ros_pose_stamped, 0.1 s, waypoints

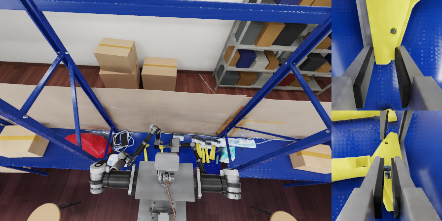R 371 11 31, 1 94 -35, 100 -2 -1, 5. L 380 84 27, -12 5 -99, -99 8 12, 16. Camera -87 15 1464, 53 0 -85, 4 -100 2
right_pose: {position: {x: 0.3710, y: 0.0111, z: 0.0309}, orientation: {x: -0.588, y: -0.573, z: -0.404, w: 0.402}}
right_gripper: {position: 0.0050}
left_pose: {position: {x: 0.3797, y: 0.0844, z: 0.0272}, orientation: {x: 0.676, y: -0.734, z: -0.057, w: 0.027}}
left_gripper: {position: 0.0162}

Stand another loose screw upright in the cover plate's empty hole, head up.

right_pose: {position: {x: 0.3710, y: 0.0110, z: 0.0315}, orientation: {x: -0.586, y: -0.575, z: -0.407, w: 0.400}}
right_gripper: {position: 0.0109}
left_pose: {position: {x: 0.3797, y: 0.0846, z: 0.0273}, orientation: {x: 0.675, y: -0.735, z: -0.056, w: 0.022}}
left_gripper: {position: 0.0154}
